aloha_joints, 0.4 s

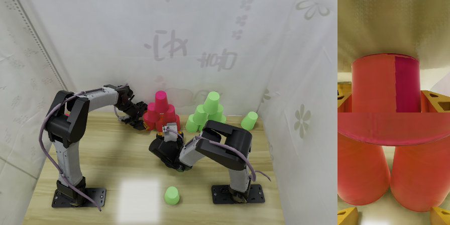R joints 64 109 36 24 51 41, 266 -48 14, 88 4 -48, 5 -100 1, 62. L joints -25 117 76 -39 39 -105, 323 50 34, -13 -62 -77, 98 -22 1, 54. Camera -155 -40 860, 54 -1 -84, -2 -100 0
[-0.428, 2.046, 1.327, -0.677, 0.677, -1.831, 0.58, 1.120, 1.897, 0.623, 0.420, 0.889, 0.717, 0.66]

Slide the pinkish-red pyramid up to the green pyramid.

[-0.428, 2.046, 1.324, -0.680, 0.671, -1.831, 0.87, 1.120, 1.897, 0.623, 0.420, 0.896, 0.720, 0.67]
